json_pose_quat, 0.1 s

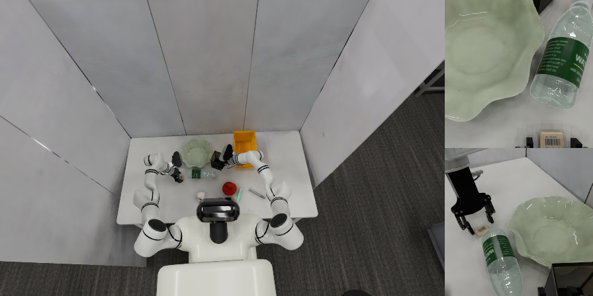R 461 4 109, 26 61 -75, 92 -39 0, 30. L 412 245 30, 8 -25 -97, -96 -27 -1, 50. Camera -120 -20 1400, 47 -1 -88, -4 -100 -1
{"right": {"position": [0.461, 0.004, 0.109], "rotation": [0.197, -0.779, -0.517, -0.295], "gripper": 0.030}, "left": {"position": [0.412, 0.245, 0.030], "rotation": [0.076, 0.790, -0.599, 0.106], "gripper": 0.050}}

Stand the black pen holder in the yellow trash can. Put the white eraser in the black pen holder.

{"right": {"position": [0.465, 0.006, 0.106], "rotation": [0.196, -0.780, -0.515, -0.296]}, "left": {"position": [0.412, 0.242, 0.022], "rotation": [0.077, 0.789, -0.600, 0.106], "gripper": 0.049}}
